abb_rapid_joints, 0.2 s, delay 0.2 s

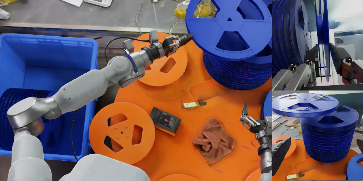R joints -76 50 52 119 44 -35 -14, 539 -315 398, 92 29 -27, 29 -96 -3, 100. L joints 16 -60 26 -79 -140 4 -1, 720 -25 370, 73 -68 -5, 1 -6 100, 18. Camera -24 -82 1567, 36 13 -92, 34 -94 0
T_ROB_R: MoveAbsJ [-76.4,50.3,52.1,119.3,43.9,-34.6,-14.5], vmax, fine, tool0;
T_ROB_R: g_MoveTo 100.4;
T_ROB_L: MoveAbsJ [16.0,-60.3,26.1,-79.0,-139.7,3.7,-0.9], vmax, fine, tool0;
T_ROB_L: g_MoveTo 18.1;

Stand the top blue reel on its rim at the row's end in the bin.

T_ROB_L: MoveAbsJ [18.3,-52.3,24.5,-86.0,-141.9,5.2,-2.3], vmax, fine, tool0;
T_ROB_L: g_MoveTo 0.0;
